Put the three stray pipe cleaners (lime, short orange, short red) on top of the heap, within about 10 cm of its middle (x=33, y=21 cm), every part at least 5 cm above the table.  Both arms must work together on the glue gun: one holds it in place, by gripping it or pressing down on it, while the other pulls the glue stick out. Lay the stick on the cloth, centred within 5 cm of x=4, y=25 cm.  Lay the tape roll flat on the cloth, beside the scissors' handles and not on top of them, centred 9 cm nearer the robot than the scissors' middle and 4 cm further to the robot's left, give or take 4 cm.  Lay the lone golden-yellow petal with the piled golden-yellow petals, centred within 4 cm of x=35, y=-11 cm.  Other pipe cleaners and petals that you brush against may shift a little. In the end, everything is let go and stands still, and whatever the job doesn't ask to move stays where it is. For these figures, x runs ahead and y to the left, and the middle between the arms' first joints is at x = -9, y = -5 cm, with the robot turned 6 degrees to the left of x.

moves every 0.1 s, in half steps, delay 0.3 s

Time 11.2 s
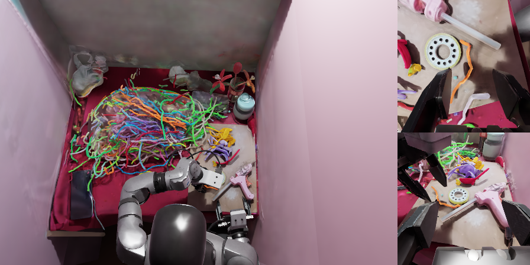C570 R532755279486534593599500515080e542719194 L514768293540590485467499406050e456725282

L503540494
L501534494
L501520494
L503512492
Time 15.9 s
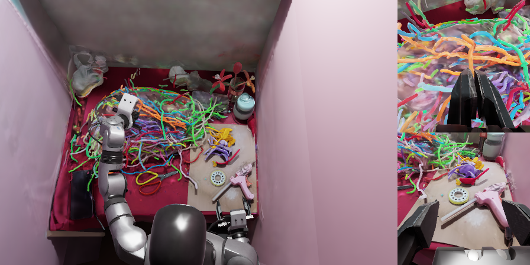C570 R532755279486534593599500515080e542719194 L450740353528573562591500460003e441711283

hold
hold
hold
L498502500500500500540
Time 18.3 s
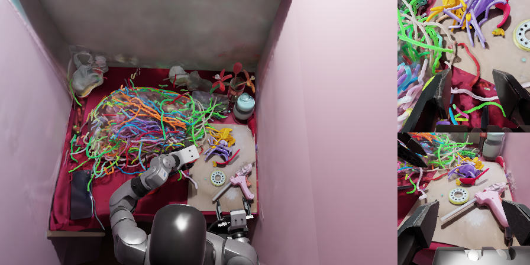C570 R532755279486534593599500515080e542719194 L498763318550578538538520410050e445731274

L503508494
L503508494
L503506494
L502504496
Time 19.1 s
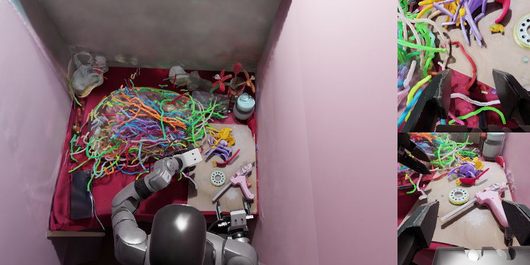C570 R532755279486534593599500515080e542719194 L499766317549579538537521409050e446733273

L502502502497490494471
L504504504493480489471
L505510507487468485484
L505516509484460482500
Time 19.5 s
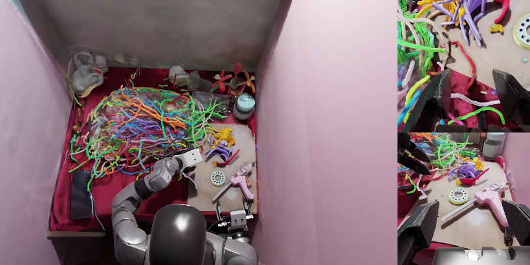C570 R532755279486534593599500515080e542719194 L500766317549579538537520409050e446733273

L503538510485468488500
L503554510492482495500
L501552510498494500500
L506540505
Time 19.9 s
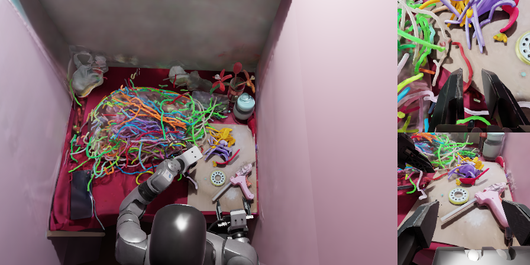C570 R532755279486534593599500515080e542719194 L502769317549577541555509417022e451738269

L506522499
L507512495
L507506493
L505506492
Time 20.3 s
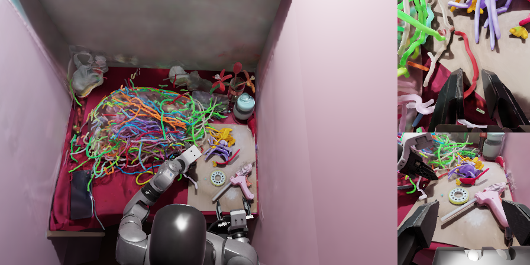C570 R532755279486534593599500515080e542719194 L501777319547577543561507421022e454740267

L505506492
L505506492
L503506492
L501506492
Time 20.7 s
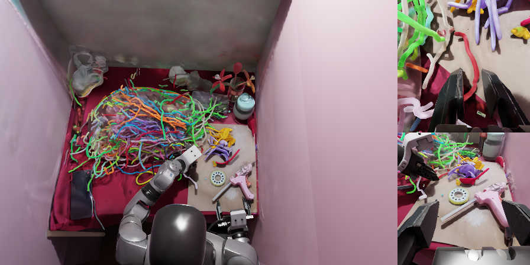C570 R532755279486534593599500515080e542719194 L502777320548576543561507421022e454740267

L501504494
L501504494
L501504492498500502478
L503504490498500502478
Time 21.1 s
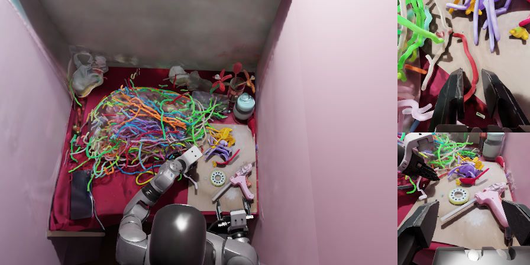C570 R532755279486534593599500515080e542719194 L502777320548576543560508420022e454740267

L499502494498498502491
L496502496
L496484498
L496468500
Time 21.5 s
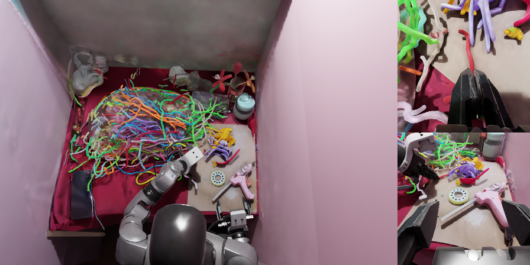C570 R532755279486534593599500515080e542719194 L503777318548577542559507420003e454741267

L489428509503502494498
L488390521507504489498
L468372537508506481498
L453370544508508477498
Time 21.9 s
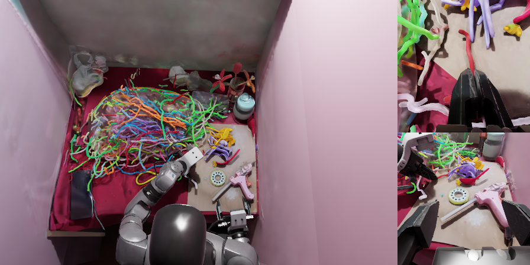C570 R532755279486534593599500515080e542719194 L502775318546579541560507420003e454739268

L434374554508502477498
L430374555508498477498
L414392560504486482498
L395410560501474490498
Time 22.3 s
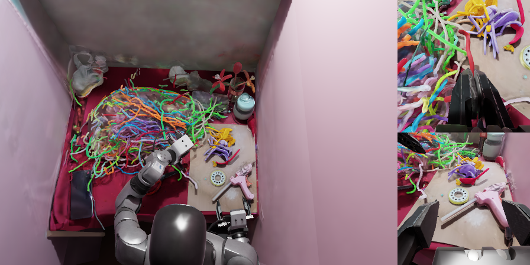C570 R532755279486534593599500515080e542719194 L494756324553573543558506419003e447732274

L381432562496462496498
L373448566494452499498
L379466566494446499498
L384476569496442500498
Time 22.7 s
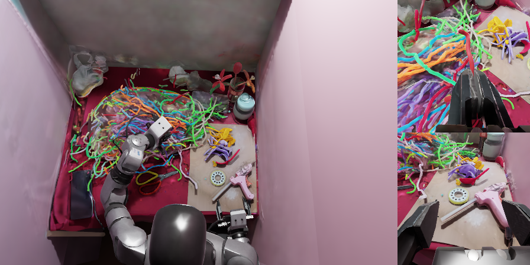C570 R532755279486534593599500515080e542719194 L480741333554569548564503423003e439722278

L410490555498452500498
L435500542500464498498
L465514527502482498498
L480520518506490499498
